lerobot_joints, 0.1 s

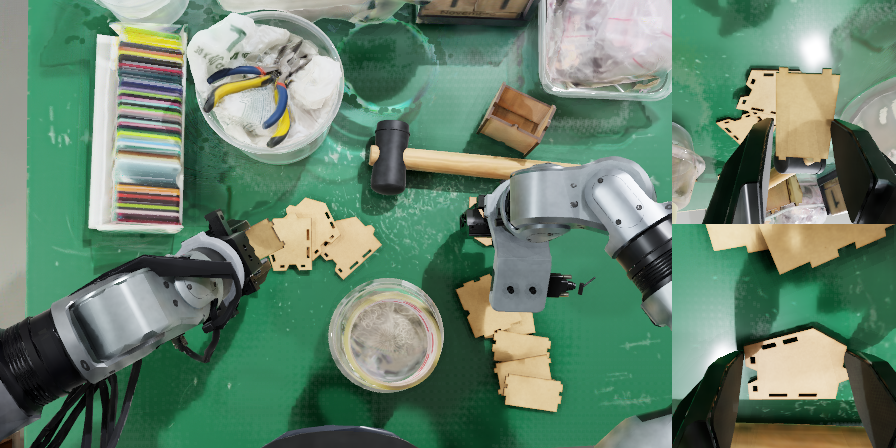R joints -106 -67 94 11 -9 -55 63, 277 -158 12, 2 0 -100, 8 100 0, 54. L joints -136 76 -104 -29 71 -60 -5, 256 91 64, 36 -26 -89, 87 45 22, 32. Camera 162 12 742, 16 0 -99, -2 -100 0
{"right_j1.pos": -106.1, "right_j2.pos": -67.2, "right_j3.pos": 94.0, "right_j4.pos": 11.4, "right_j5.pos": -8.5, "right_j6.pos": -55.0, "right_j7.pos": 63.4, "right_grip.pos": 66, "left_j1.pos": -136.3, "left_j2.pos": 75.5, "left_j3.pos": -103.7, "left_j4.pos": -29.4, "left_j5.pos": 71.3, "left_j6.pos": -59.6, "left_j7.pos": -5.1, "left_grip.pos": 39}

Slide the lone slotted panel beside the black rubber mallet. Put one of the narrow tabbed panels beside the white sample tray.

{"right_j1.pos": -106.1, "right_j2.pos": -67.2, "right_j3.pos": 94.0, "right_j4.pos": 11.4, "right_j5.pos": -8.5, "right_j6.pos": -55.0, "right_j7.pos": 63.4, "right_grip.pos": 48, "left_j1.pos": -136.8, "left_j2.pos": 65.1, "left_j3.pos": -105.7, "left_j4.pos": -20.9, "left_j5.pos": 87.8, "left_j6.pos": -71.9, "left_j7.pos": 20.3, "left_grip.pos": 21}
